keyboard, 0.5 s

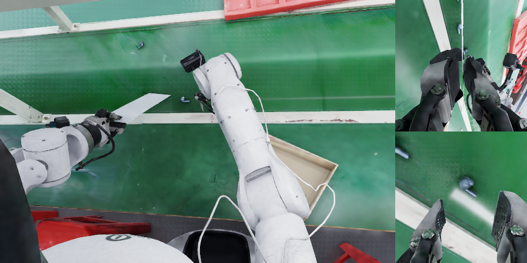R -123 811 458, -19 92 34, 87 0 50, 51. L -364 646 316, 14 75 65, 16 -66 73, 1. Camera 856, -20 91 37, 98 21 0

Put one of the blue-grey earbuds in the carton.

R> a5 f34 w10 k1 x12 L> a33 r15 w141 i2 q6 x1
